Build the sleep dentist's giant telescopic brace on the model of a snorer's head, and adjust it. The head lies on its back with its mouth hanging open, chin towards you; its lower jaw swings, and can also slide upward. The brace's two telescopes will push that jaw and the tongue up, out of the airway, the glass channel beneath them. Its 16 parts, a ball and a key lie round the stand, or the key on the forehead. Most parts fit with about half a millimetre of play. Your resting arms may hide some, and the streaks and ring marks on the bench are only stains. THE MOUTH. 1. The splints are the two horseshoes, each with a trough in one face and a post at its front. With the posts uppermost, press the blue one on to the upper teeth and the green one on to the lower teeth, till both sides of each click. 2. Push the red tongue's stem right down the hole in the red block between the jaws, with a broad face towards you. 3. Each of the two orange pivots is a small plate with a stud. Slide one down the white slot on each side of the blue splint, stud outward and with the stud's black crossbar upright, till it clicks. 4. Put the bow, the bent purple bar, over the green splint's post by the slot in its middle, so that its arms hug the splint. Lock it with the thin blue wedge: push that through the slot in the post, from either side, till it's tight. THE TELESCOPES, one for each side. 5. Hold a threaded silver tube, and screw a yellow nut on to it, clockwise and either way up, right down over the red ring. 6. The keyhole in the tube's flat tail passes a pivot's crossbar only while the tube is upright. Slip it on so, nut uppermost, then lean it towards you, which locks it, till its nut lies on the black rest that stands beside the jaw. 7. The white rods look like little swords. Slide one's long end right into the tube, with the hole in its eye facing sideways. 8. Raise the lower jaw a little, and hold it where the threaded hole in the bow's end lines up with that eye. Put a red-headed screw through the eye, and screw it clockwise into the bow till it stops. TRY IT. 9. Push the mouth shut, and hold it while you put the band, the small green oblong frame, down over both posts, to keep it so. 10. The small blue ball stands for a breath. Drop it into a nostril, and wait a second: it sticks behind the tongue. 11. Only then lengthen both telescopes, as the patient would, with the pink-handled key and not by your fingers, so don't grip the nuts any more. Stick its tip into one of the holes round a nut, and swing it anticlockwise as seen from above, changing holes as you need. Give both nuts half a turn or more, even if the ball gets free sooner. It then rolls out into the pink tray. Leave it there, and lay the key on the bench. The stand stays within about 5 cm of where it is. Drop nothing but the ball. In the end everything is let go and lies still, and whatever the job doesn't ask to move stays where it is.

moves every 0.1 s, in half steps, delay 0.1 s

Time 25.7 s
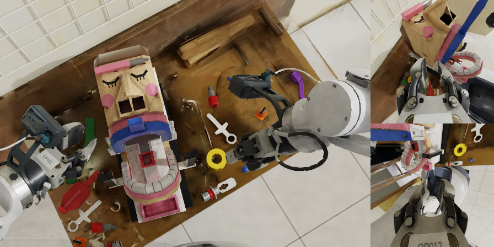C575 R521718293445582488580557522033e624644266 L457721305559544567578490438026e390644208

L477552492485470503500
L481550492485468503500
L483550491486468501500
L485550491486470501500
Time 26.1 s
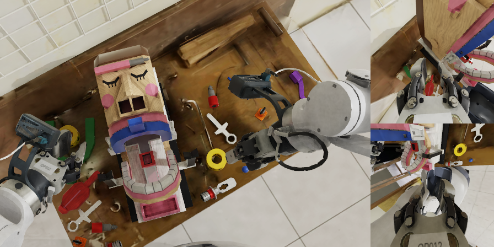C575 R521718293445582488580557522033e624644266 L449731305540553575591488460026e392647206

L481552492485468503500
L481552494487468504500e522536490
L481552492487470502500e524540490
L479552492486468501500
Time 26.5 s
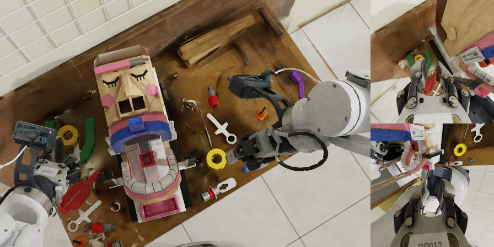C575 R521718293445582488580557522033e624644266 L444740305522560577598489481026e395652206

L479552494486466501500
L482550497487468502500
L481552494487468504500
L478552496487468504500
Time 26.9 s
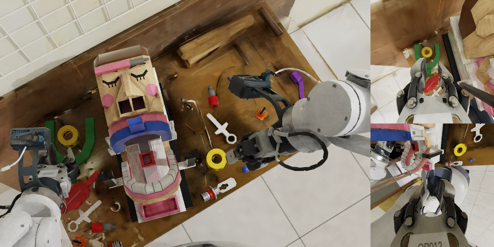C575 R521718293445582488580557522033e624644266 L437750304501567574599492507026e400659206

L480552496486468501500
L482548497487470502500
L486540497489476502500
L492534497492480501500
